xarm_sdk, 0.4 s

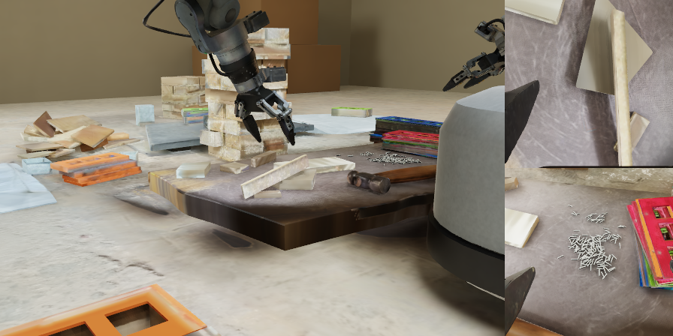R 292 -209 183, 79 12 -60, 16 -99 2, 101. L 394 206 90, -3 -46 -89, -99 -8 7, 99. Camera -371 772 260, 81 -54 -23, -55 -83 -1
right.set_servo_cartesian([292.3, -208.5, 183.0, 178.4, -52.9, 10.6])
right.set_gripper_position(850)
left.set_servo_cartesian([393.9, 206.4, 90.1, 175.2, -27.3, -83.1])
left.set_gripper_position(830)

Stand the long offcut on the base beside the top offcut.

left.set_servo_cartesian([379.9, 224.4, 82.4, 174.1, -28.6, -80.4])
left.set_gripper_position(831)
